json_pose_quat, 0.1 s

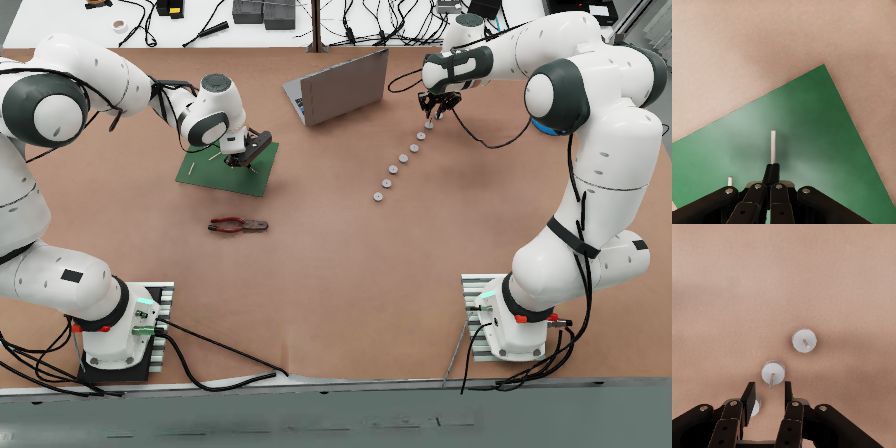R 617 -388 66, -1 0 -100, -1 -100 0, 32. L 457 225 26, -2 -3 -100, -76 65 0, 2. Camera -222 -25 1076, 40 -3 -91, -3 -100 2
{"right": {"position": [0.617, -0.388, 0.066], "rotation": [0.000, 1.000, -0.005, -0.004], "gripper": 0.032}, "left": {"position": [0.457, 0.225, 0.026], "rotation": [0.015, 0.418, -0.908, 0.008], "gripper": 0.002}}

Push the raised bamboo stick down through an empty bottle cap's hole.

{"right": {"position": [0.590, -0.354, 0.129], "rotation": [-0.037, 0.999, -0.004, -0.003]}, "left": {"position": [0.450, 0.204, 0.080], "rotation": [0.039, 0.449, -0.892, 0.036], "gripper": 0.000}}
